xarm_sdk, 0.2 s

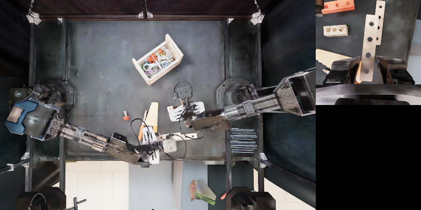R -42 -175 66, 31 11 -94, -29 96 1, 42. L -196 -70 84, 10 -41 -91, -98 -21 -1, 30. Camera -65 -60 817, 4 0 -100, 0 -100 0
right.set_servo_cartesian([-42.4, -175.5, 65.8, 179.4, 19.2, -163.1])
right.set_gripper_position(576)
left.set_servo_cartesian([-196.3, -69.6, 84.5, -179.5, -24.6, -77.9])
left.set_gripper_position(409)

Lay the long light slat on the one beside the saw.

right.set_servo_cartesian([-40.2, -173.7, 66.8, 178.9, 19.1, -163.9])
right.set_gripper_position(593)
left.set_servo_cartesian([-205.2, -108.2, 88.5, -179.9, -25.0, -77.4])
left.set_gripper_position(196)
